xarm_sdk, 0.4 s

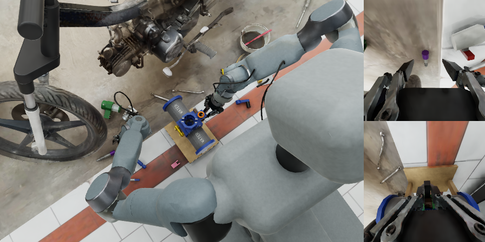R 289 -45 114, -4 41 -91, -100 -5 2, 16. L 388 382 10, 11 49 -87, -99 15 -4, 71. Camera 48 229 1376, 21 -13 -97, -53 -84 0
right.set_servo_cartesian([288.7, -45.1, 114.3, 178.6, 24.1, -87.4])
right.set_gripper_position(134)
left.set_servo_cartesian([388.3, 382.4, 10.4, -177.5, 29.9, -97.3])
left.set_gripper_position(596)

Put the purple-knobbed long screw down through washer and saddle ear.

right.set_gripper_position(0)
left.set_servo_cartesian([391.9, 385.7, 4.0, -177.4, 30.5, -98.1])
left.set_gripper_position(316)
